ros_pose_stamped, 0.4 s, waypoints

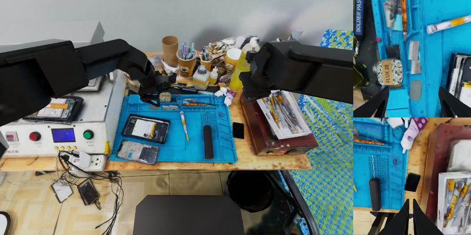R 530 -188 155, 7 1 -100, 8 -100 0, 5. L 609 117 67, -3 -28 -96, -100 8 1, 68. Base. Camera 221 24 561, 51 4 -86, 1 -100 -4
right_pose: {position: {x: 0.5302, y: -0.1877, z: 0.1551}, orientation: {x: -0.999, y: -0.041, z: -0.037, w: 0.004}}
right_gripper: {position: 0.0053}
left_pose: {position: {x: 0.6087, y: 0.1166, z: 0.0672}, orientation: {x: 0.671, y: -0.728, z: 0.092, w: 0.108}}
left_gripper: {position: 0.0684}
base: {forward: 0.0000, left: 0.0000, turn_left: 0.000}

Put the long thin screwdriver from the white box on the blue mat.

right_pose: {position: {x: 0.5405, y: -0.2607, z: 0.1665}, orientation: {x: -0.998, y: -0.024, z: -0.059, w: 0.009}}
right_gripper: {position: 0.0060}
left_pose: {position: {x: 0.6473, y: 0.0975, z: 0.0542}, orientation: {x: 0.684, y: -0.716, z: 0.096, w: 0.102}}
left_gripper: {position: 0.0680}
base: {forward: 0.0000, left: 0.0000, turn_left: -0.005}
